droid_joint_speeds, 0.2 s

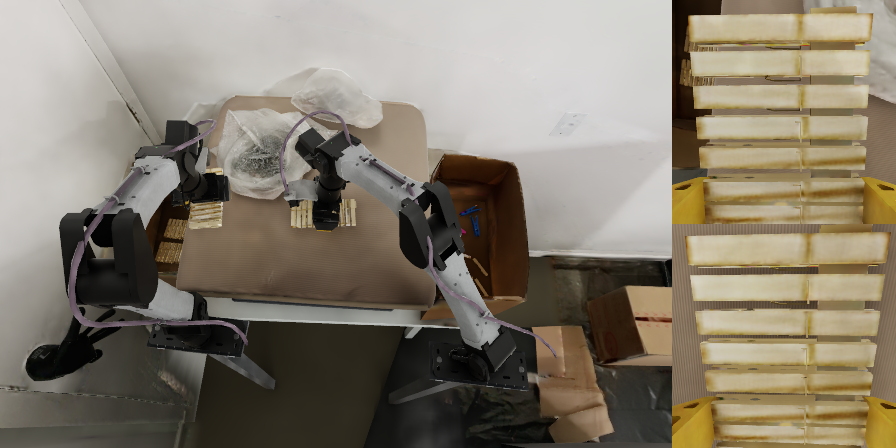R joints 47 143 128 -72 -8 -50, 323 71 435, -6 15 -99, 99 13 -4, 72. L joints 7 84 56 -45 -1 -6, 304 351 486, 29 5 -96, 22 -98 1, 72. Camera -149 3 1281, 46 3 -89, 11 -99 2

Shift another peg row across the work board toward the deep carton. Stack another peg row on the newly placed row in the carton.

[0.27, 0.06, 0.04, 0.08, 0.17, 1.04, 0.30, 0.43, 0.66, 0.69, -0.11, -0.31, -0.98, 0.29]
